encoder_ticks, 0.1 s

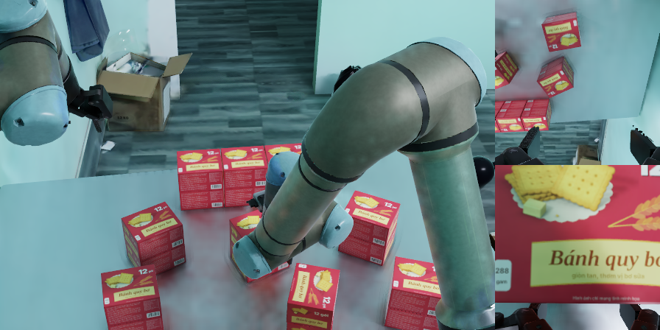R joints -54 -117 -129 -17 89 193, 479 -128 51, 12 5 -99, 40 -92 0, 73. L joints -76 -54 -113 -77 83 14, 367 220 522, 45 0 -89, 1 100 0, 88. Camera -516 -15 1137, 78 -4 -62, -6 -100 0
1429,713,583,1855,3056,4244,73,1182,1435,762,1171,2994,2202,88

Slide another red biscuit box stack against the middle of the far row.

1428,676,594,1879,3057,4244,74,1182,1435,762,1171,2994,2202,88
